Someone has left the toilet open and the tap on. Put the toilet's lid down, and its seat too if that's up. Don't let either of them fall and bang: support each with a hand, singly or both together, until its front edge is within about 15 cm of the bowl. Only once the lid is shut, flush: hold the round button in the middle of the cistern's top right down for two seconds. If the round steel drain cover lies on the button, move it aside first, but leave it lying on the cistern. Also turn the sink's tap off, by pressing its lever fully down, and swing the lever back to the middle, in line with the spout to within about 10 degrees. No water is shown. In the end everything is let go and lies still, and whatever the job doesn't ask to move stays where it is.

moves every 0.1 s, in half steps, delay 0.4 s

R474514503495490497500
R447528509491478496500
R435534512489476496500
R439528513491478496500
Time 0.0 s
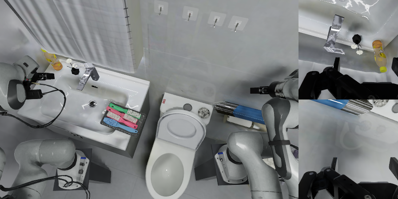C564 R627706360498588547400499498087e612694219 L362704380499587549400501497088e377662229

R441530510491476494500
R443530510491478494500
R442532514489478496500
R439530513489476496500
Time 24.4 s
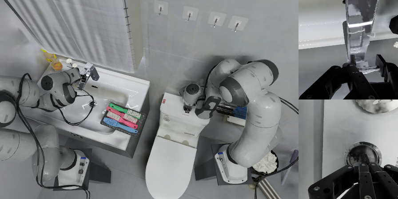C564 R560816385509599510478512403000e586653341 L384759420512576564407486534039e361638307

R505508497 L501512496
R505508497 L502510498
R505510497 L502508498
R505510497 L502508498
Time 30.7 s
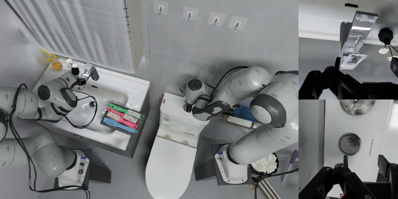C564 R558791377509599510477512403059e601638317 L380752408505574567401497510084e360636292

L494486491502494500500
L495490495500494500500
L496494499
L499494504
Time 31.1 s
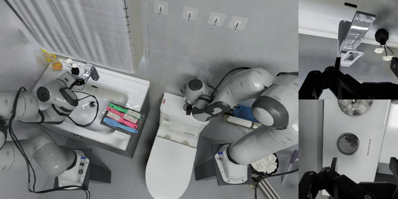C564 R558790376509599510477511403088e601638315 L379749406503573568400500505084e361636288

L497496505
L496498503e493502504
L496498503e493502504
L496496503
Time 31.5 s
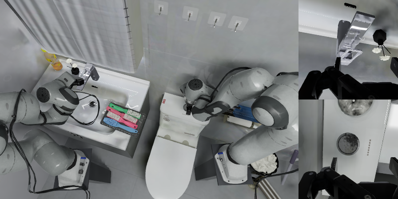C564 R558790376509599509477511403088e601638315 L379748405502574568400500502084e363636285

L496496503
L496496503
L496498503
L496498503
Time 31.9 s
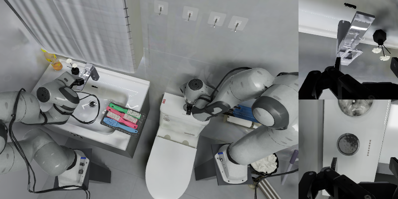C564 R558790376509599509477511403088e602637315 L379748405502574568400500502084e362636286

L496498503
L498496502
L498496502
L498498502
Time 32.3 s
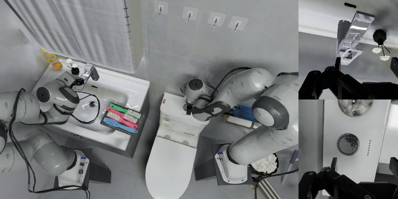C564 R558790376509599509477511403088e602637315 L379748405502574568400500502084e362636286

L496498503
L496498503
hold
hold
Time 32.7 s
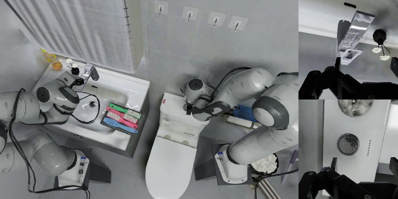C564 R558790376509599509477511403088e602637315 L379748405502574568400500502084e362636286

hold
hold
hold
hold
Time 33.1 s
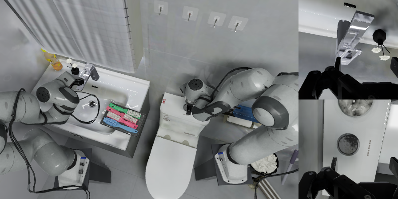C564 R558790376509599509477511403088e602637315 L379748405501574568400500502084e362636286

done
